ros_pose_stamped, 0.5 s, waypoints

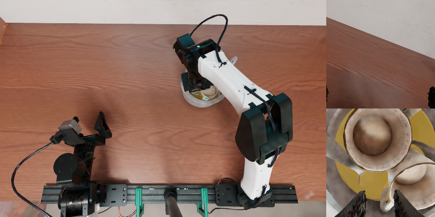R 380 -102 107, 9 -19 -98, 15 -97 20, 29. L 242 270 171, 99 3 -15, 8 -94 34, 95. Camera 65 35 785, 32 -1 -95, 0 -100 1
right_pose: {position: {x: 0.3803, y: -0.1022, z: 0.1066}, orientation: {x: 0.991, y: 0.079, z: 0.036, w: 0.099}}
right_gripper: {position: 0.0285}
left_pose: {position: {x: 0.2417, y: 0.2696, z: 0.1712}, orientation: {x: 0.744, y: 0.145, z: 0.644, w: 0.102}}
left_gripper: {position: 0.0950}

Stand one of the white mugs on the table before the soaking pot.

right_pose: {position: {x: 0.3763, y: -0.1182, z: 0.0826}, orientation: {x: 0.991, y: 0.075, z: 0.028, w: 0.109}}
right_gripper: {position: 0.0278}
left_pose: {position: {x: 0.2417, y: 0.2696, z: 0.1713}, orientation: {x: 0.744, y: 0.145, z: 0.644, w: 0.102}}
